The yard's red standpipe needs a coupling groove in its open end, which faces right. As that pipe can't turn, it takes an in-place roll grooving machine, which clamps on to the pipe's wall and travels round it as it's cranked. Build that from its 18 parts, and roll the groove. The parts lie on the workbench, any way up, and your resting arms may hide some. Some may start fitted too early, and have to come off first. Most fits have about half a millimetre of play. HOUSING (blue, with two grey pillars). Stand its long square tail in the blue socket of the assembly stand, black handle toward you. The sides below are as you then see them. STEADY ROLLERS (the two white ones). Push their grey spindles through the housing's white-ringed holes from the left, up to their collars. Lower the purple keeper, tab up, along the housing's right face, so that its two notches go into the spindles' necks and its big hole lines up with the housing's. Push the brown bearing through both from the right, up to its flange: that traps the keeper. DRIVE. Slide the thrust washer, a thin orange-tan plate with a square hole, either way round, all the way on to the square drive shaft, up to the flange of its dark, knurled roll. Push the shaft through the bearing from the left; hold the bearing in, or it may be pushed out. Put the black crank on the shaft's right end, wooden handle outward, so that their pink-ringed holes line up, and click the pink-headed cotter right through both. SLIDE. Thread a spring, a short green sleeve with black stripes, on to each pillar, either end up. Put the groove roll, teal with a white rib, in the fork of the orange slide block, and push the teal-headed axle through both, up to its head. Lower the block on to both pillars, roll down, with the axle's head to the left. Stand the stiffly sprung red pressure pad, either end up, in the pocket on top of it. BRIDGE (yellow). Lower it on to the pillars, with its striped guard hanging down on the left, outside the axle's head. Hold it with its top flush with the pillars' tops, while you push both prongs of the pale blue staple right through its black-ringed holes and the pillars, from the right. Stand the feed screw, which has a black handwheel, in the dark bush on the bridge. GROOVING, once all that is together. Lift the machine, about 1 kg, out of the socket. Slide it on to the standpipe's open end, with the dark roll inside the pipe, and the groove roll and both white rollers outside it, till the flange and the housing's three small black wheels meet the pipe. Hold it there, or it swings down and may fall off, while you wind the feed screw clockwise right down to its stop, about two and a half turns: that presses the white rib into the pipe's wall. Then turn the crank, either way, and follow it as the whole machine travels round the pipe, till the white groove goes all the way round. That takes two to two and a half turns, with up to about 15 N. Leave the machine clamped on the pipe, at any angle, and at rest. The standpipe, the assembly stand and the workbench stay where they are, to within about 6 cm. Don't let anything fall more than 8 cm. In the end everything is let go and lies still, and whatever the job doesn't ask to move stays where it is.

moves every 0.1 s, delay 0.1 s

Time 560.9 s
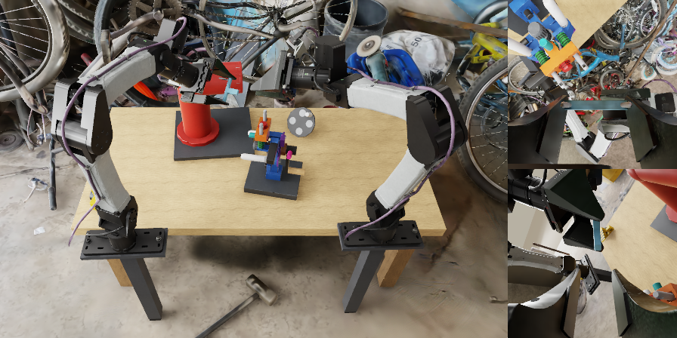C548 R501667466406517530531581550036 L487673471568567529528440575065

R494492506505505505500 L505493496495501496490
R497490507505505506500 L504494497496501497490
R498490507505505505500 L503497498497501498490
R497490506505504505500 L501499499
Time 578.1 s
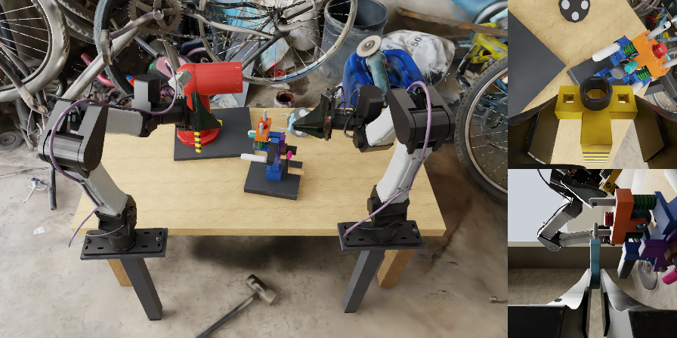C548 R529688456401502516502600501010 L481694467590523538544451425078

L572428482550546484490
L563440480546541485490
L555451479542537485490
L543465482535530487490
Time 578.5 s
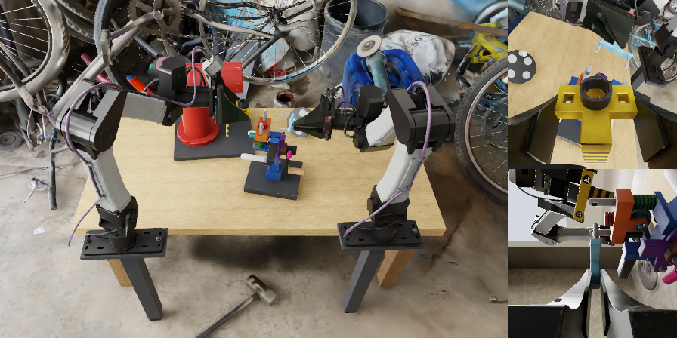C548 R529688456401502516502600501010 L502681463600504501502479402078

L535475485529524488490
L521488491519515492490
L511498496511509495490
L505496499509505496490
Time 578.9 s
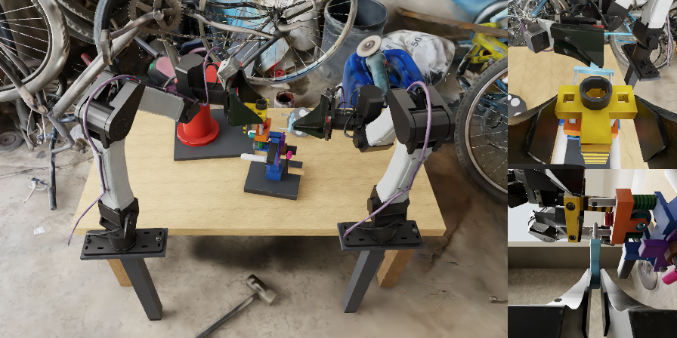C548 R529688456401502516502600501010 L510681459599500483484492402078

L504493501508503495490
L504490501509502495490
L504490501508502495490
L504491500507502496490
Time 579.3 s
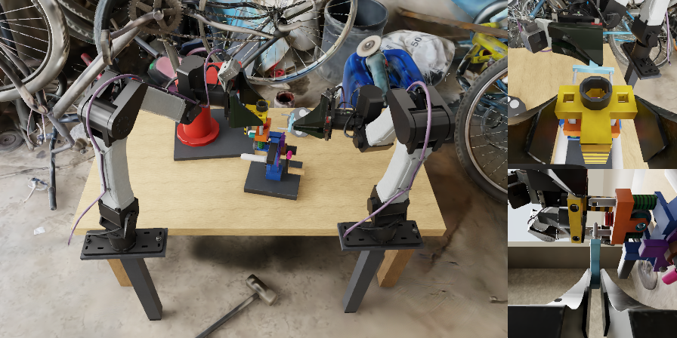C548 R529688456401502516502600501010 L510681460599499483483494402078

L503491500506502496490
L503492500505502497490
L503492500504502498490
L502493500503501498490
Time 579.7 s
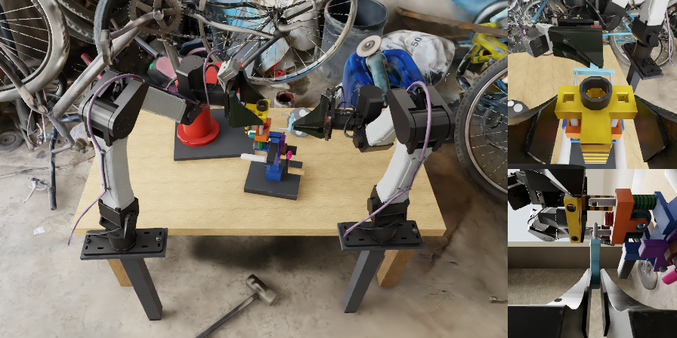C548 R529688456401502516502600501010 L510680459598498482482498402078

L502495500
L501498500
hold
hold
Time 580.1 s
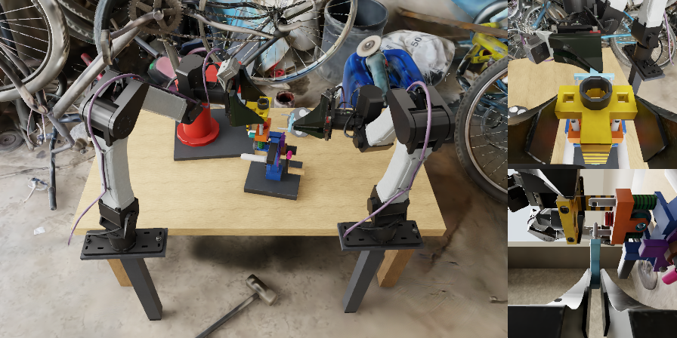C548 R529688456401502516502600501010 L511679459598497481481501402078

hold
L500502501
L500503501500500500490
L500505501
L500506501
L500506500
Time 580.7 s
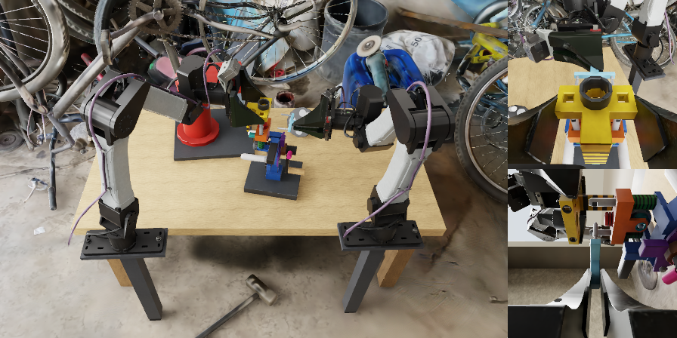C548 R529688456401502516502600501010 L511680460598497481481501402078

L499507500
L499509500
L499510499
L498511498
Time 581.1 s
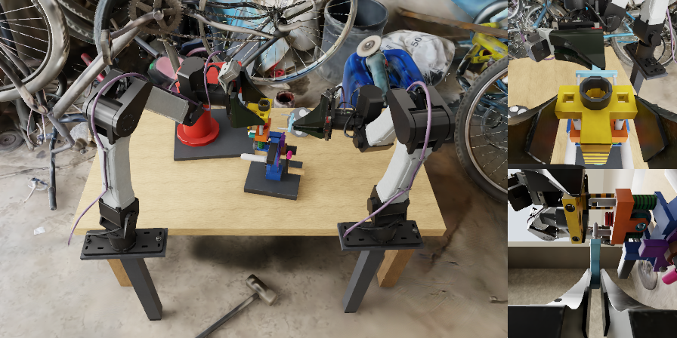C548 R529688456401502516502600501010 L512681460598496481481502402078

L498512498
L498514497
L497516496497500502490
L497514496497500502490
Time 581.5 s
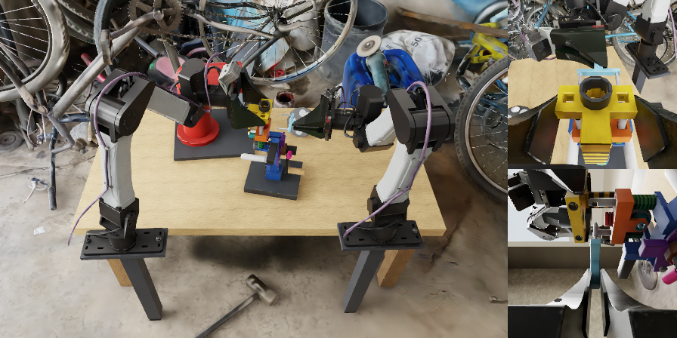C548 R529688456401502516502600501010 L512682461598496481481503402078

L497512495497500502490
L497512495497500502490
L497512495497500502490
L497512495497500502490
L497512495497500502490
L497510496
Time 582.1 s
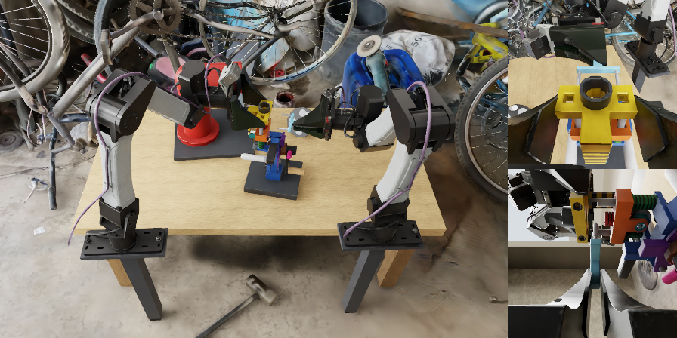C548 R529688456401502516502600501010 L512683460598496481481503402078

L498509497497500502490
L498509498497500502490
L499507499497500502490
L500502501
